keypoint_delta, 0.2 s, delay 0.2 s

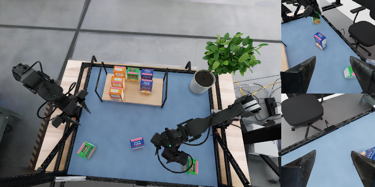R 118 836 19, -41 74 -53, -81 -3 58, 60. L -243 695 180, 65 61 -45, -57 1 -82, 60. Camera 1016, 1 92 39, 100 -2 0

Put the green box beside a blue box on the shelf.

R615522468584507511549515457 L500500500497500496503500504
